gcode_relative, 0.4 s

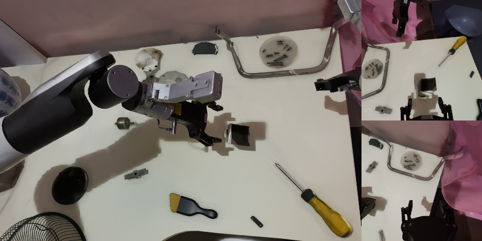R 492 -312 129, 54 20 -82, 35 -94 0, 69. L 396 -59 106, 8 -55 -83, -100 -2 -9, 68. Camera 156 -195 700, 36 32 -87, 13 -95 -29

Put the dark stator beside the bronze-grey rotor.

T2 G91 G1 X-17.5 Y-3.2 Z2.6 A3.3 B-16.3 C1.6 S68.6
